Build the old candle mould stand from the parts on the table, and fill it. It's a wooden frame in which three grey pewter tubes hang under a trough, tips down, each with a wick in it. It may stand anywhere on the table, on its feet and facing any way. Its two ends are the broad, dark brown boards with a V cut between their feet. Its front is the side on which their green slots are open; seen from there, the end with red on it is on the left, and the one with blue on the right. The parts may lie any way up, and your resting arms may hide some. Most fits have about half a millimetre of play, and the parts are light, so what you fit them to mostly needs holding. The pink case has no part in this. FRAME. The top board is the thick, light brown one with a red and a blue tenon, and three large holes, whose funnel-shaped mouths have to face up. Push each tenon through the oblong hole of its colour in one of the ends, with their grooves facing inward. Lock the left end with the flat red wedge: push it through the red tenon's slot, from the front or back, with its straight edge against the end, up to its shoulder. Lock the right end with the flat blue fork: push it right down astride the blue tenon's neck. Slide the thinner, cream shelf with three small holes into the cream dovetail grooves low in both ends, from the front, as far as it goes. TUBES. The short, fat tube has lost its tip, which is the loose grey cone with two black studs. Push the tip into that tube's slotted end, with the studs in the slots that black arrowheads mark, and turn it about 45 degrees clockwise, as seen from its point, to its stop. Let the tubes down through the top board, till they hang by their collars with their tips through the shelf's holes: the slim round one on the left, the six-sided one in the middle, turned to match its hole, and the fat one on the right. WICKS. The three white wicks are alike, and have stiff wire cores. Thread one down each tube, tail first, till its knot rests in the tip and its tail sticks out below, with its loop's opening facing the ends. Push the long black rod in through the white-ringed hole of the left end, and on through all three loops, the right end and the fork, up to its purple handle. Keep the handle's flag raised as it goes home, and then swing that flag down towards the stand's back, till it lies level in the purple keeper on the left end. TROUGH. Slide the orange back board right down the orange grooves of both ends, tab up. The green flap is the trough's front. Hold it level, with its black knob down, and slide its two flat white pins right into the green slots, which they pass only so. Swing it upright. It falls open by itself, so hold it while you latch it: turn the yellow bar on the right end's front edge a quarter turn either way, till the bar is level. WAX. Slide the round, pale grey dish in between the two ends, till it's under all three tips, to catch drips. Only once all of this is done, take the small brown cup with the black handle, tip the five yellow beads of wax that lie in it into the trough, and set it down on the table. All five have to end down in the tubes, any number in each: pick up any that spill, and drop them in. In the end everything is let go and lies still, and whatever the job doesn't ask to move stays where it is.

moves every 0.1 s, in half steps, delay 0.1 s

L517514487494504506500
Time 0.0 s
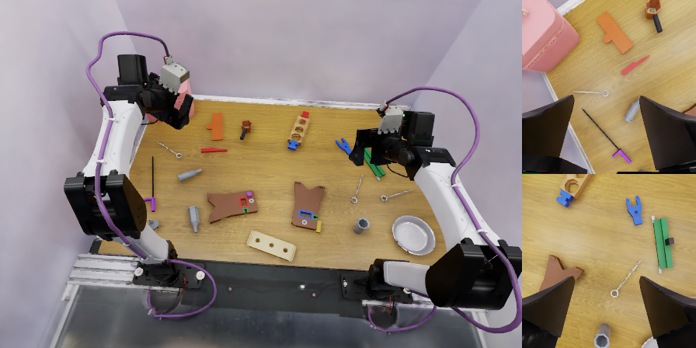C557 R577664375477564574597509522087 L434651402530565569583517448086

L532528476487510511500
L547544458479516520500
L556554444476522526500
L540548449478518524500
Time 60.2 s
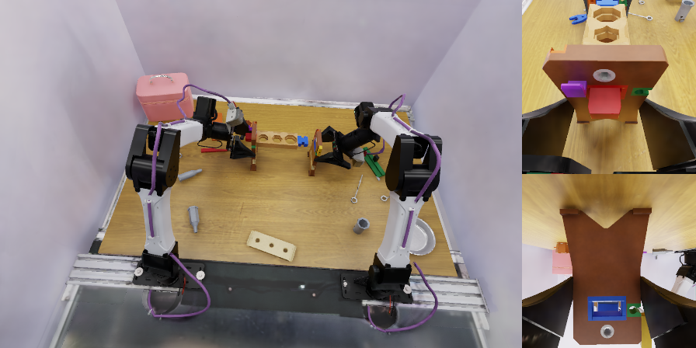C557 R548692395435576506494503400082 L495684398598519496496500400082

R475478494495500514490
R475478492495498512490
R475478492495498512490
R477478494497498512490
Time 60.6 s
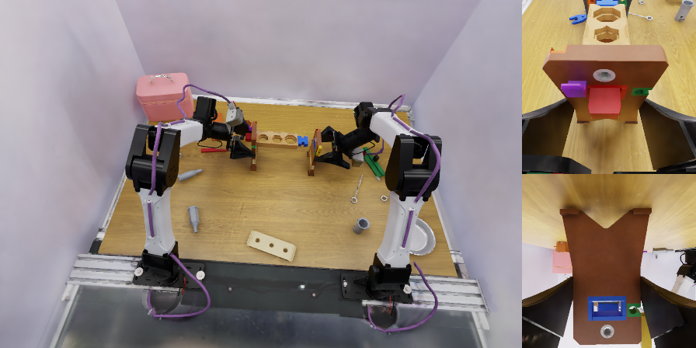C557 R547691395434575506494503400082 L495684398598519496496500400082

R484480497497500510490
R494486498498500506490
R500490500
R502494500
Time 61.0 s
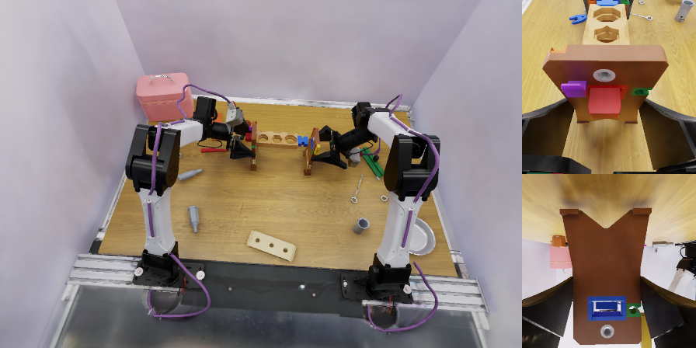C557 R544690395431572505495502400082 L495684398598519496496500400082

R502494500
R502494502
R502496502
R502496504
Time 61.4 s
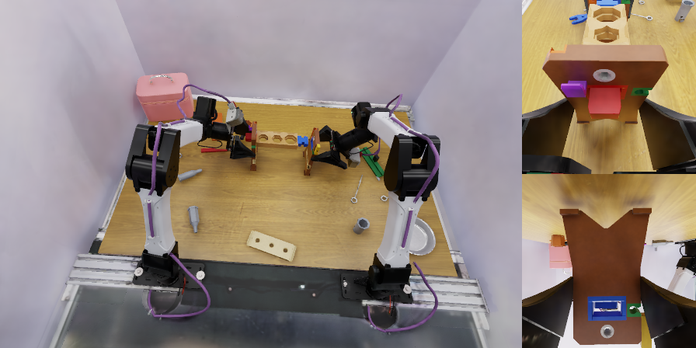C557 R544689394430572504495501400082 L495684398598519496496500400082

hold
hold
hold
hold
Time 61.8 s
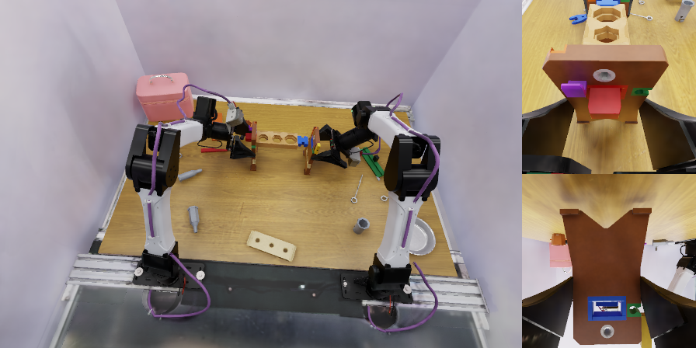C557 R544689395430571505495501400082 L495684398598519496496500400082

hold
R496500500
R490500501498500498490
R484498499
R480496499496500496490
R478498500496500496490
R482498499496500496490
R490504501
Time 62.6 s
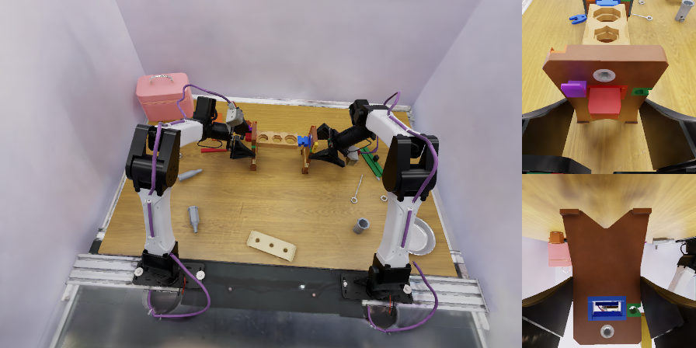C557 R542687395430571504495501400082 L495684398598519496496500400082

R496508498496500494490
R498510500
R498510498
R500512498
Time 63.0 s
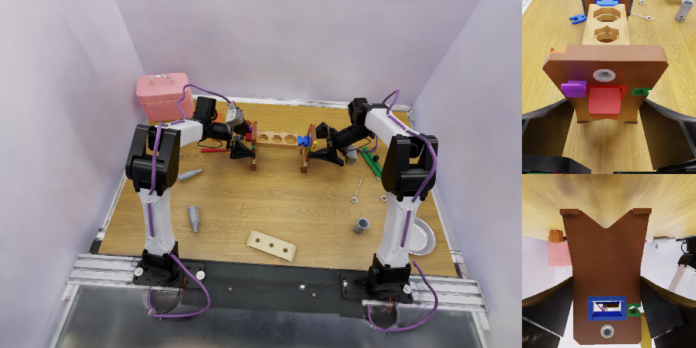C557 R541686395430571504495500400082 L495684398598519496496500400082

R500514498
R500512498
R500510500
R500504500
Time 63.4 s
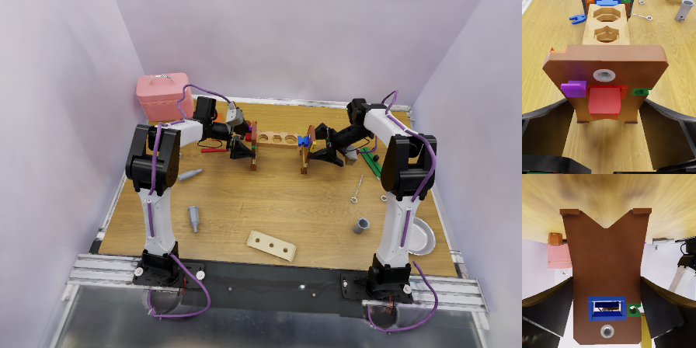C557 R541688395431573502495499400082 L495684398598519496496500400082

hold
hold
hold
hold
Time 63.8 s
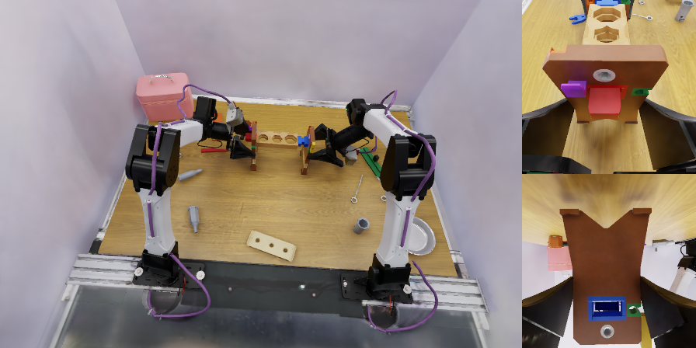C557 R541688395432573502495499400082 L495684398598519496496500400082

R502496502502502502490
R504494504
R504496504
R504496504
R504496504
R504496504
R504496504
R504496504
R502496502
R500496502
R500496500
R500496500
R500496498
R500496498
R500496498
R500496498
R500496498
R500496498
R500496498
R500496498
R498496498
R498494500
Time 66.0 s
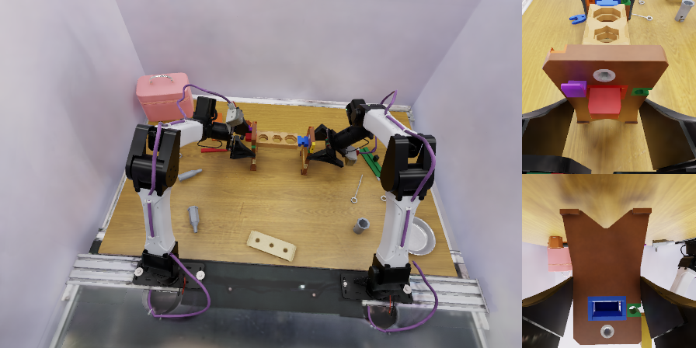C557 R541688394432573502495498400082 L495684398598519496496500400082

R500494500
R500494502
R500494502
R500494502
R500494502
R500494502
R500494502
R500496502
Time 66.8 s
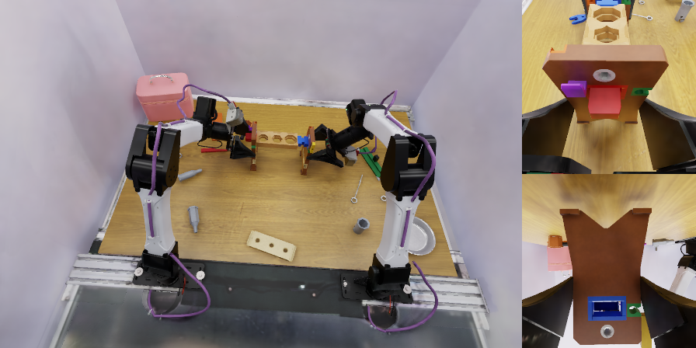C557 R541688394432573502495498400082 L495684398598519496496500400082

R500498502
R500498504
R500498504
R500498504
R500498504
R500498504
R500498504
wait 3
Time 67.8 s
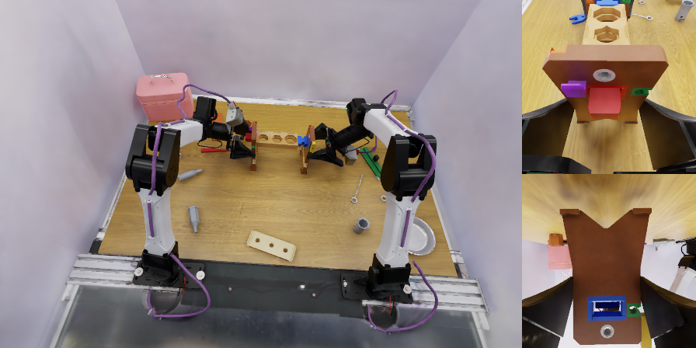C557 R541687395432573503495499400082 L495684398598519496496500400082

hold
R496502498500498502490
R490502499
R488502499
R486502499
R486502499
R486502499
R486502499
R486502499
R486502497
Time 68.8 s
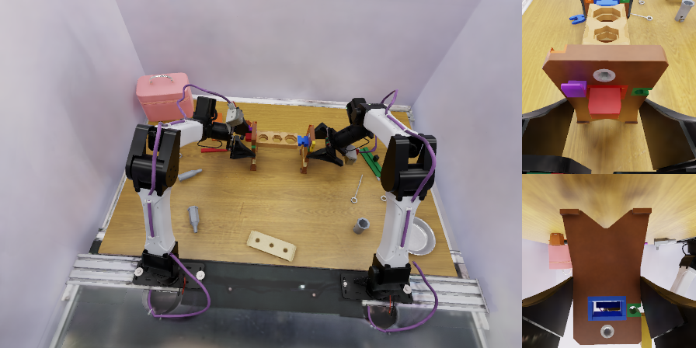C557 R540687395431573503494499400082 L495684398598519496496500400082

R486502497
R486502497
R488502497
R490502497
R496502498
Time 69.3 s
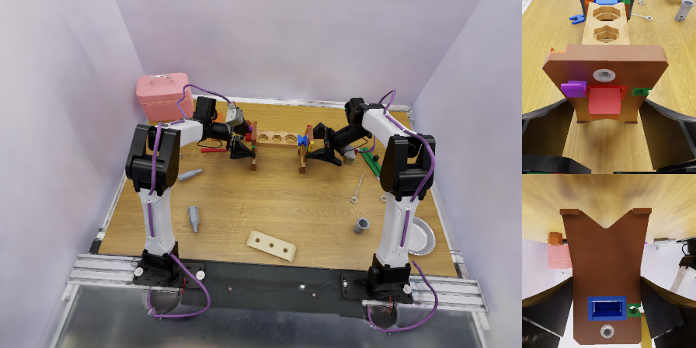C557 R539687395431573503495499400082 L495684398598519496496500400082

hold
hold
R502502500
R502502500
R502502500
R502504500
R502504500
R502504500
R502504500
R502504500
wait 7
R490502501
R480500501500498500490
R474500502
R466500502500496502490
